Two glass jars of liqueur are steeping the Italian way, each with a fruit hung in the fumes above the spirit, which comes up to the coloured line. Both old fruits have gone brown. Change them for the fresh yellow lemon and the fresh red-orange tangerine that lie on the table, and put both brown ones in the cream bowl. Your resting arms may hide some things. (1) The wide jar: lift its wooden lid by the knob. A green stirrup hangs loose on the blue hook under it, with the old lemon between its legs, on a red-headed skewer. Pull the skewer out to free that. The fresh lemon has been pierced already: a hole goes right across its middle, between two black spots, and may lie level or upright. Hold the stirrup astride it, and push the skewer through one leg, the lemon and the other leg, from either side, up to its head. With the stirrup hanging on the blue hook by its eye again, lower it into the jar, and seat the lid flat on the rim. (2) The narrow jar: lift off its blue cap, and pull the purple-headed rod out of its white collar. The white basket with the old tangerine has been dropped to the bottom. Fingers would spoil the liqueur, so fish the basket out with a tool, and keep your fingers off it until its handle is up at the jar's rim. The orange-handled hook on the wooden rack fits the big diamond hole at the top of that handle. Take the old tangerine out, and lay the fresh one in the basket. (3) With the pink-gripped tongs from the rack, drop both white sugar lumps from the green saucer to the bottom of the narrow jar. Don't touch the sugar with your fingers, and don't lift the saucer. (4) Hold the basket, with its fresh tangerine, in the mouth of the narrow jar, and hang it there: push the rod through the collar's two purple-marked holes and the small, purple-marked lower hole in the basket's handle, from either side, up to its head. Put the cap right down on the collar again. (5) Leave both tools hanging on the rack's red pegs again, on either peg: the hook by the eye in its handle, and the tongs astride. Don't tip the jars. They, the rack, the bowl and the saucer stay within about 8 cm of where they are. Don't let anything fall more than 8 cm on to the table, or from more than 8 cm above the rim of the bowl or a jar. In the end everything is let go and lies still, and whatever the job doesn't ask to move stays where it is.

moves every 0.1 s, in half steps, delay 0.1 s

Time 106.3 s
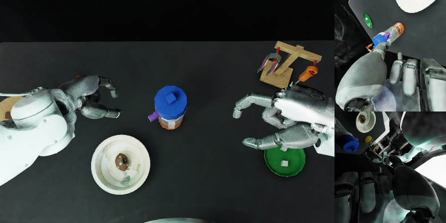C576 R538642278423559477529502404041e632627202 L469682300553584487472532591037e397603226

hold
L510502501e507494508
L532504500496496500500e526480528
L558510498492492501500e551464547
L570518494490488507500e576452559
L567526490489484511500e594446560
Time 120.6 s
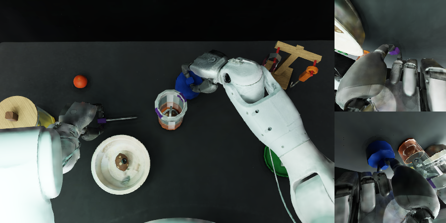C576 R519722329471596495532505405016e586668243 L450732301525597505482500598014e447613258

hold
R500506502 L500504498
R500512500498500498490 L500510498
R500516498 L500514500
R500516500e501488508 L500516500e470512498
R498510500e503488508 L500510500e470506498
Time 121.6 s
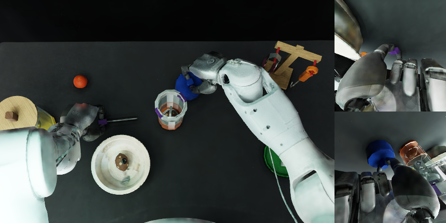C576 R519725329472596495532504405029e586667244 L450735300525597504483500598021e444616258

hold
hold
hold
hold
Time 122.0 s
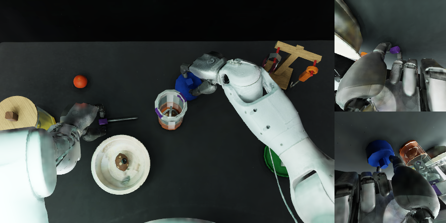C576 R519725329472596495532504405042e586667244 L450735301525597504483500598030e444616258

R500478500 L500478500
R500454500 L500456500
R502446502 L500446502
R502448500 L500446502e483448485
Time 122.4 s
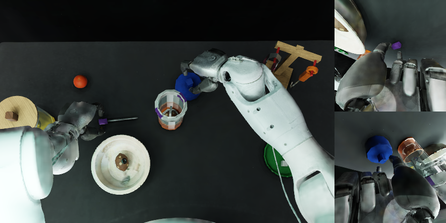C576 R519719329472596495532504405042e588665244 L450729300525597504482501598030e444610257

R500472500 L500468502e483468489
R500494500 L500490502
hold
hold
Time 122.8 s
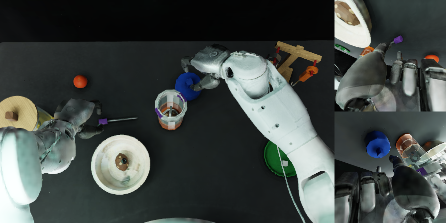C576 R519714329472596495532504405042e590664245 L450724300525597504483500598030e442605255

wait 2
R500470500
R500440500
R502428502
R502430500
R500460502
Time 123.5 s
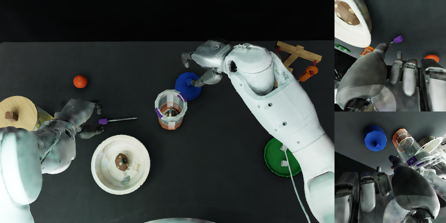C576 R519702329472596495532504405042e592661245 L450724300525597504483500598030e442604255

R500490502
hold
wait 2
R498498500e502498500
R492490498502498502500e502496502
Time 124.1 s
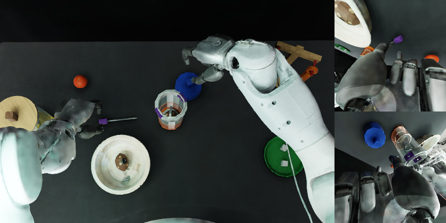C576 R519699329472596495532504405042e592660246 L450724300525597504483500598030e442604255

R482478495502494506500e504490504
R472468492501492510500e506484506
R465458488503492512500e507480508
R459450481503490512500e509476509
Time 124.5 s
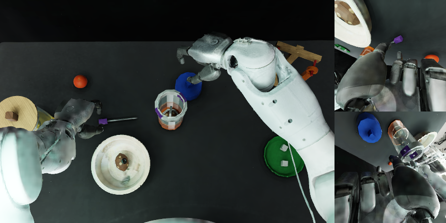C576 R515694328467594494536507407042e593657247 L450724300525597504483500598030e442604255

R455444477501490514500e509470511
R454440473499488516500e509466511
R454438467499488518500e511462511
R452436461497488520500e513460509
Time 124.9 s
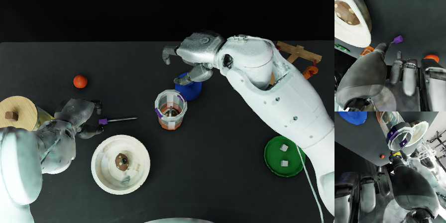C576 R505681322456590491542512410042e595651249 L450724300525597504483500598030e442604255

R455438457495488518500e513456509
R459438451493490518500e514452507
R463440450489492519500e516452503
R467442448485494519500e516450503
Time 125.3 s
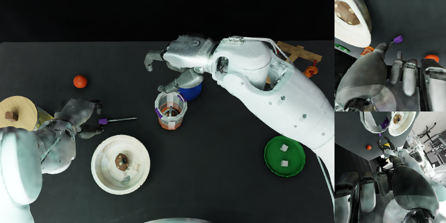C576 R495668312445582482548514413042e598641250 L450724300525597504483500598030e442604255

R473446448483496519500e516448499
R481448451481498517500e516448497
R487452455477502515500e516448495
R491456459475504516500e517448491
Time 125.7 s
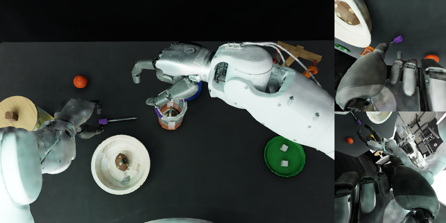C576 R490658302436571471549509413042e601632250 L450724300525597504483500598030e442604255

R496462464473508514500e517448487
R502466470471512512500e519450485
R507470478469516512500e517454483
R513474485467518512500e517456479
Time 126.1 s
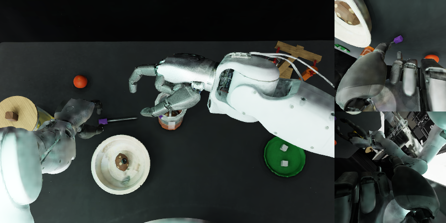C576 R489648293426554461542493410042e605620248 L450724300525597504483500598030e442604255

R517478491467520510500e517456479
R520482497469522510500e515460477
R522486501469524510500e516464475
R526490504469526508500e516466475
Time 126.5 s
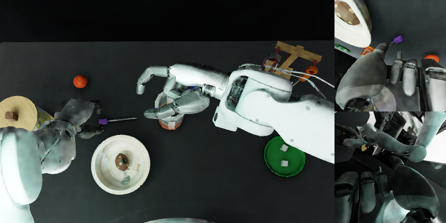C576 R492644291416538462530474408042e608611243 L450724300525597504483500598030e442604255

R528494508470526506500e516470475
R527498510472524506500e513474477
R530502508474524506500e511476477
R530502508476524504500e511478477
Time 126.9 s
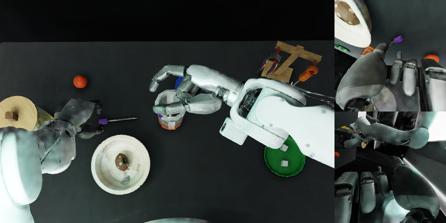C576 R498643292408526471515454412042e611605238 L450724300525597504483500598030e442604255

R527504510478522505500e509482481
R524504507480518505500e509486483
R522504505482516503500e507490484
R518504505486512501500e507492488
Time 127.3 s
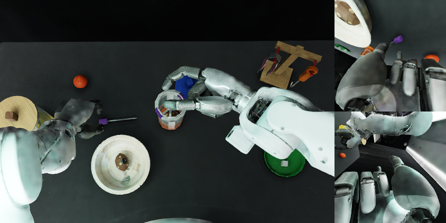C576 R502644294404519480505442419042e613602234 L450724300525597504483500598030e442604255

R514504505492508501500e504494492
R508504502494506502500e502496496
Re500498498
hold
